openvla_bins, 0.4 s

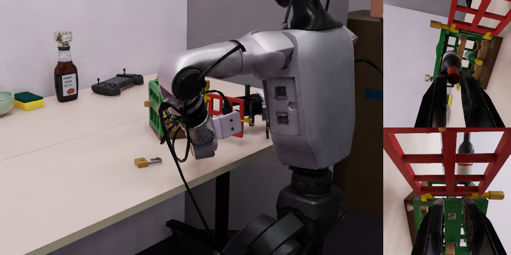R 90 -48 1340, -90 16 -40, -1 -94 -34, 19. L 14 -30 1208, -3 -36 93, 17 92 36, 12. Camera 466, 0 -95 -32

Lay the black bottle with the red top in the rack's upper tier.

128 128 128 128 128 128 58 121 118 153 128 128 129 0
